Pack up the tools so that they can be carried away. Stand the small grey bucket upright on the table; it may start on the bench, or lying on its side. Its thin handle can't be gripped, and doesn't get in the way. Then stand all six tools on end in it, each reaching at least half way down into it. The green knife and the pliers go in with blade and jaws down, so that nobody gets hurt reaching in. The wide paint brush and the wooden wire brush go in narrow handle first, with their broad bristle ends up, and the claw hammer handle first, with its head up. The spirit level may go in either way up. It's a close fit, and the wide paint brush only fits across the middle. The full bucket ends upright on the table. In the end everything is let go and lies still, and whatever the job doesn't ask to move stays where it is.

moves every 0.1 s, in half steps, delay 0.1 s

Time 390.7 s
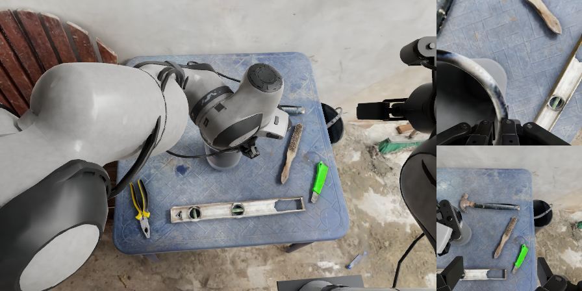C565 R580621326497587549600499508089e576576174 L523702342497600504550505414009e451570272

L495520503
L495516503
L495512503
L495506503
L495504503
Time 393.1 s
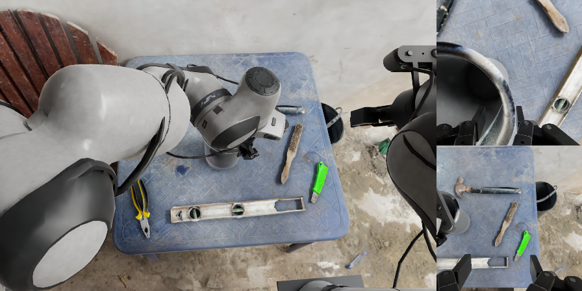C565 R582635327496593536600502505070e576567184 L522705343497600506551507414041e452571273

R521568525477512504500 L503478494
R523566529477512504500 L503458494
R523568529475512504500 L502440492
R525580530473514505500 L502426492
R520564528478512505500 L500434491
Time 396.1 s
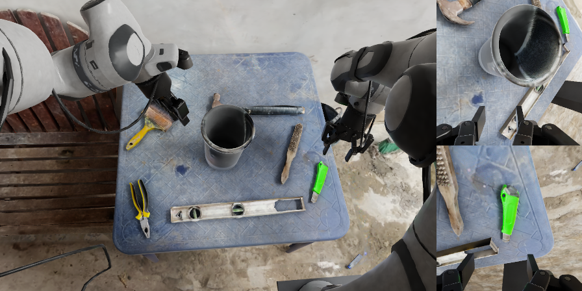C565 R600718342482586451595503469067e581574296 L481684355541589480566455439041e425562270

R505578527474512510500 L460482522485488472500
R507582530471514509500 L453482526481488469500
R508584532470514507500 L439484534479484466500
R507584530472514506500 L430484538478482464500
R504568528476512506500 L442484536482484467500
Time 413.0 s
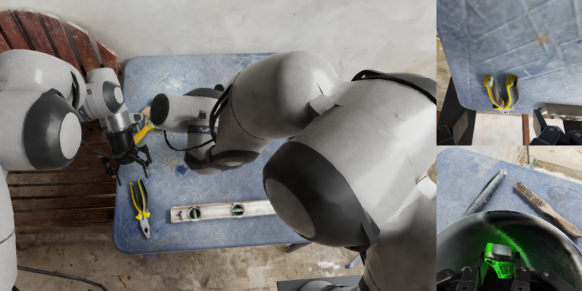C565 R523711362555578529547499412036e539571282 L442739326523564427595501531080e425601301

hold
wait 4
R500500496498500501514 L503504496
R500498496498500501510 L503512494
R500500496498500501510 L506528485
R500500496498500501505 L508544477500502500500
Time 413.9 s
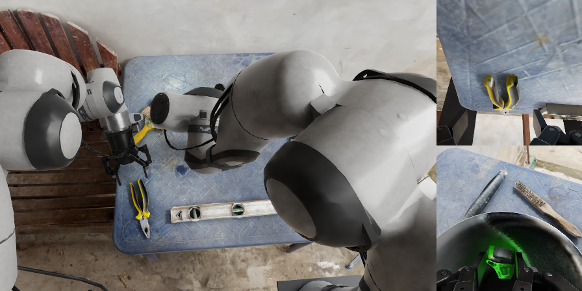C565 R523711362555578529547500412043e540571282 L442739326523564427595500530080e425601301

R493492492 L512554475
R488482491 L513558477
R473458483 L510546485
R463438474 L509534491
R471442472 L508522498
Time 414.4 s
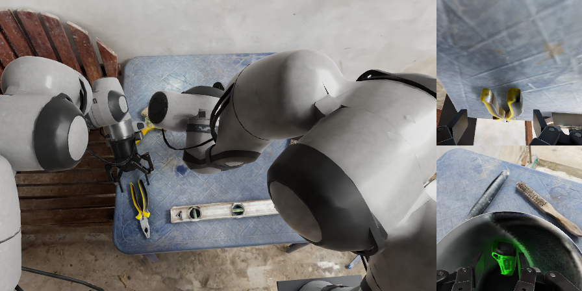C565 R520708362554579530548501412046e540569280 L443745322522562425596501529080e426605303

R474436469496502500500 L506514503
R479434466493504504500 L506512503
R494448469488506516500 L506512503
R509458475484506525500 L506512503
R527476483481508536500 L506512503504498500460
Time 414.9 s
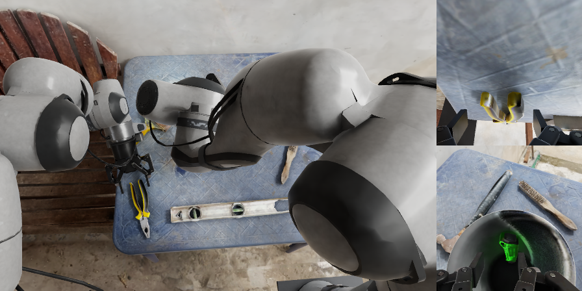C565 R515697360549582529548503412046e544564275 L443746321522563425596501529080e426605303

R538488491479506546500 L507510501504498500460
R542496493478506551500 L508506498502498499460
R542498493478506551500 L507504496500498500460
R536498492479506553500 L505500497500498500460
R530498493480506552500 L502500499500498500460
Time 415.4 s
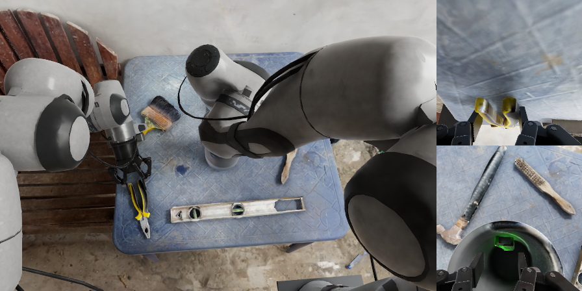C565 R522695360524595517544505410046e555558271 L444748322522564426596500529048e426606303

R528496494480506552500 L502500499500498500460
R527496495482506551500 L502500499500498500460
R526496497482504551500
R525496500482504551500
R523496501480504552500
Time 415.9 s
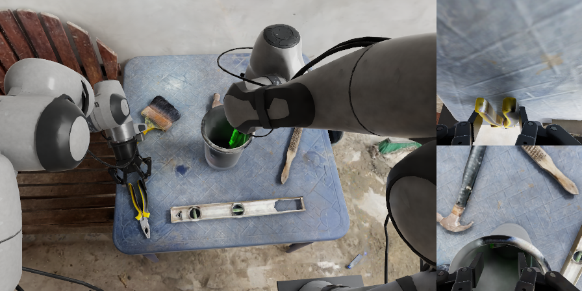C565 R529694361492600506538508408046e564556270 L444748322522564426596500529048e426606303

R523496501479504553500
R518496499477504554500
R513492507478504555500
R506492515477504558500
R503496521478504560500
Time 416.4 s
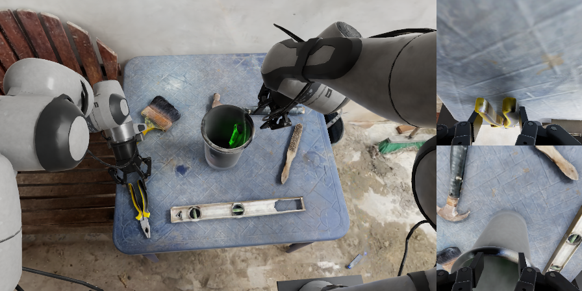C565 R538693360463593496533509406046e571556271 L444748322523564427596500530048e426606303

R503498526478504560500
R505500529479504562500
R507500533477504563500
R509500534477504563500
R513498536479504562500
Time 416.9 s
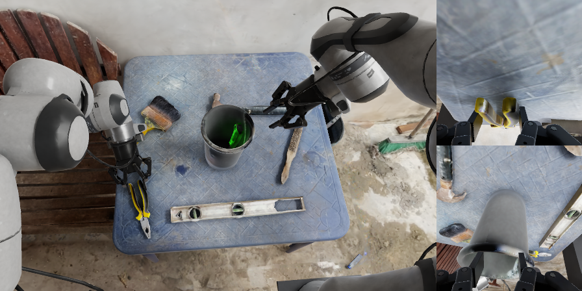C565 R544691360436576487528508404046e580560279 L444748322523564427595500530048e426605303

R512500539480506559500
R506500536485504547500
R503500535486504542500
R499498532487504539500
R498494530488504536500
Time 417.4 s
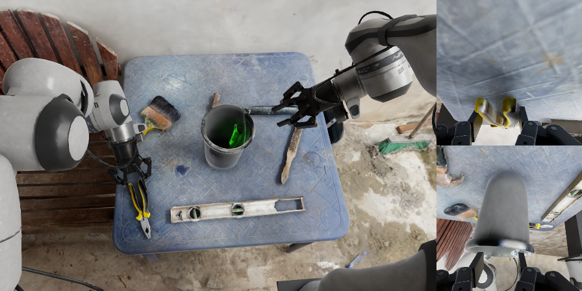C565 R549691362418555483524505403046e591569288 L444748322523564427595500530048e426605303

R502496529489504534500
R505496527489504534500
R508496527487504534500
R505498527489502531500
R500500525493502524500
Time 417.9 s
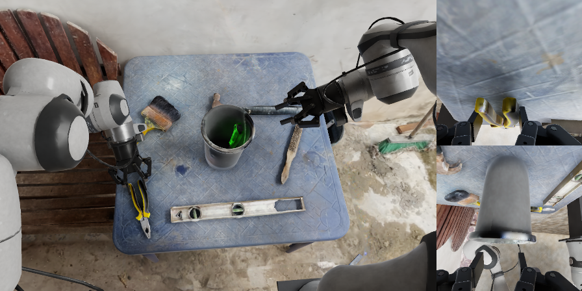C565 R551690363411541482522504402046e596575293 L444748322523564427595500530048e426605303

R495502523495502516500
R491500521496502514500
R490496519497502511500
R489494517497500511500
R493500515496500509500
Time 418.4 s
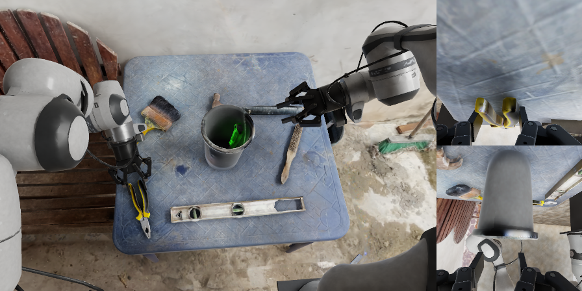C565 R551690364408535482521504402046e599579295 L444748322523564427595500530048e426605303

R494504510496500505500
R497508506
R499504503
hold
R502496499
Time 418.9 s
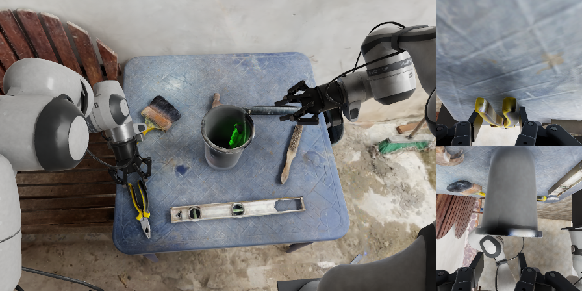C565 R550691366407532481521503402046e600582297 L444748322523564427595500530048e426605303

R502494499
R503496496
R502496495
R500496496
R500496496
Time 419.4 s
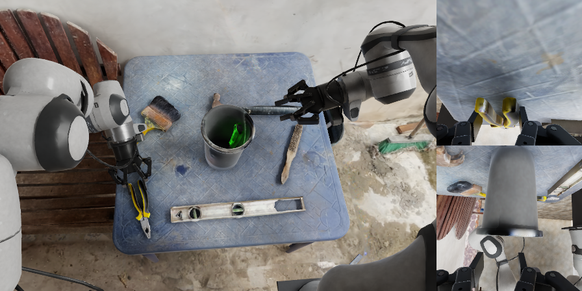C565 R550690366407532481521502402046e599582297 L444748322523564427595500530048e426605303

R500496496
R500496496
R500496496
R499498494
R499500494
R499502494
R499502494
R500502496
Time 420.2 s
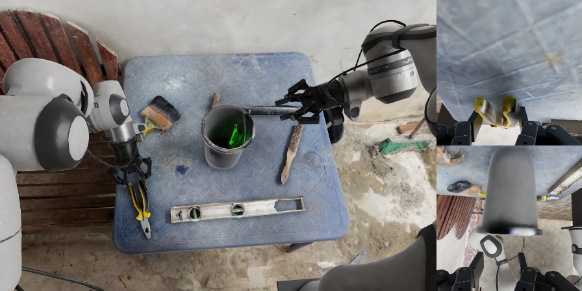C565 R550690366407532481521502402046e599582297 L444748322523564427595500530048e426605303

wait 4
L501488502
L503476501
L515442510510502501490
L527410517515504503490
L547374527528506505490
